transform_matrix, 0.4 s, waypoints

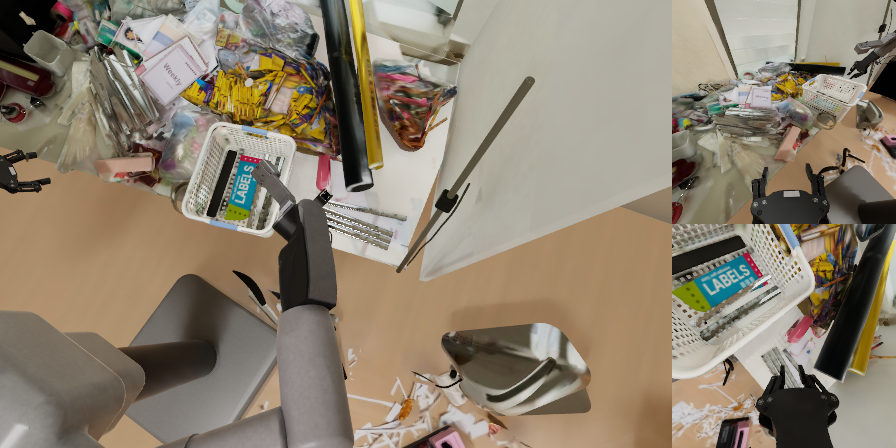R 566 -158 119, 43 15 -89, 89 -26 38, 24. L 266 424 150, 75 -33 -57, -39 -92 1, 70. Camera 358 -348 1064, 19 13 -97, 55 -83 -1
right matrix: 0.173 0.888 0.426 0.566 0.956 -0.256 0.146 -0.158 0.238 0.382 -0.893 0.119; gripper: 0.024
left matrix: 0.528 -0.392 0.753 0.266 -0.216 -0.920 -0.327 0.424 0.821 0.010 -0.571 0.150; gripper: 0.070

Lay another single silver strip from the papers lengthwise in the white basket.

right matrix: -0.171 0.759 0.628 0.581 0.985 0.119 0.126 -0.233 0.021 0.640 -0.768 0.048
